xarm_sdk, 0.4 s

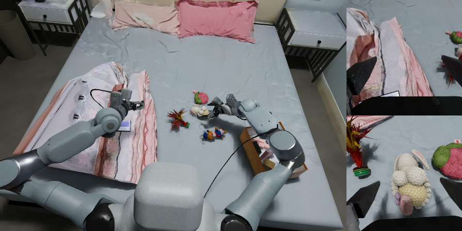R 680 -155 58, 32 70 -64, 91 -42 0, 101. L 551 226 286, 82 -8 -57, -11 -99 -1, 101. Camera -95 -9 1115, 56 3 -83, 8 -100 2
right.set_servo_cartesian([679.7, -154.9, 58.2, -179.7, -50.0, 65.1])
right.set_gripper_position(846)
left.set_servo_cartesian([550.8, 226.4, 286.0, -179.2, -55.5, -6.9])
left.set_gripper_position(850)

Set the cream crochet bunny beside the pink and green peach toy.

right.set_servo_cartesian([687.8, -143.4, 39.4, -179.9, -50.2, 65.3])
right.set_gripper_position(850)
